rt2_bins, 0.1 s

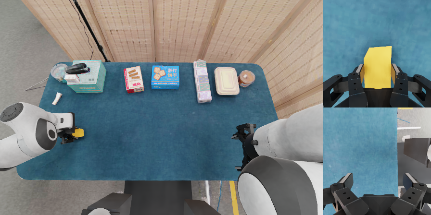R 331 -245 303, -2 0 -100, -100 -1 2, 85. L 394 462 40, 1 -1 -100, -95 -31 -1, 45. Camera 276 -4 770, 38 2 -92, 8 -100 1

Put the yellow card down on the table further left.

0 128 128 128 128 128 128 0 128 128 128 128 128 128 239
